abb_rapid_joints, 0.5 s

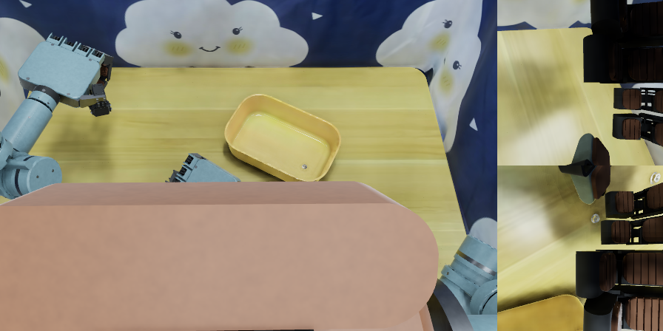R joints 128 -96 -152 -66 -16 2 19, 336 88 32, 30 -13 -95, -81 -56 -18, 7, tips -70 -82 99, -69 -100 105, -45 -105 99, -14 -82 62, 5 -92 52. L joints -31 106 -117 120 -13 -88 31, 508 274 167, 2 15 -99, 100 9 4, 21, tips -72 82 101, -70 109 105, -48 122 106, -12 82 60, 8 91 52. Camera 8 -14 846, 44 -2 -90, -1 -100 1
T_ROB_R: MoveAbsJ [127.8,-95.7,-151.7,-65.6,-16.3,2.0,19.5], vmax, fine, tool0;
T_ROB_R: g_MoveTo 7.4;
T_ROB_R: Set_thumb [-70.0,-81.9,98.5];
T_ROB_R: Set_index [-69.3,-100.1,104.7];
T_ROB_R: Set_middle [-44.8,-104.5,99.0];
T_ROB_R: Set_ring [-14.1,-81.6,62.0];
T_ROB_R: Set_little [5.3,-91.8,51.9];
T_ROB_L: MoveAbsJ [-31.3,105.8,-117.0,120.5,-13.2,-87.6,30.6], vmax, fine, tool0;
T_ROB_L: g_MoveTo 20.8;
T_ROB_L: Set_thumb [-72.1,82.0,100.6];
T_ROB_L: Set_index [-70.0,109.4,105.4];
T_ROB_L: Set_middle [-48.1,122.3,106.0];
T_ROB_L: Set_ring [-12.1,81.8,59.6];
T_ROB_L: Set_little [8.3,91.3,51.9];

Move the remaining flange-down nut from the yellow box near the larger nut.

T_ROB_R: MoveAbsJ [127.0,-96.2,-150.9,-63.8,-17.4,0.3,19.2], vmax, fine, tool0;
T_ROB_R: g_MoveTo 6.8;
T_ROB_R: Set_thumb [-70.1,-81.4,99.1];
T_ROB_R: Set_index [-69.5,-100.5,104.9];
T_ROB_R: Set_middle [-44.7,-104.3,98.8];
T_ROB_R: Set_ring [-14.1,-81.8,62.5];
T_ROB_R: Set_little [5.4,-91.8,51.9];
T_ROB_L: g_MoveTo 21.5;
T_ROB_L: Set_thumb [-72.3,82.3,100.3];
T_ROB_L: Set_index [-69.8,108.9,105.1];
T_ROB_L: Set_middle [-48.1,122.2,106.0];
T_ROB_L: Set_ring [-12.1,82.1,60.2];
T_ROB_L: Set_little [8.3,91.3,52.1];
